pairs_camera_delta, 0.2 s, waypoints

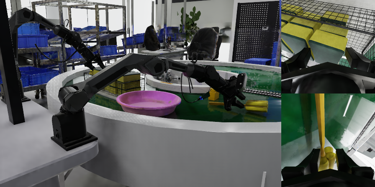R 426 34 1025, 78 51 35, 32 -82 48, 28. L -233 -138 1366, 59 74 31, -61 17 77, 72. Camera 327, 0 -97 -25

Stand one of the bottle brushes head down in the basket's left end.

R: position x=+1 y=-3 z=+0 rotation rx=+0.4 ry=+0.1 rz=-1.0 grip=-1 | L: position x=+0 y=-6 z=-2 rotation rx=-0.2 ry=+0.1 rz=-0.1 grip=+1
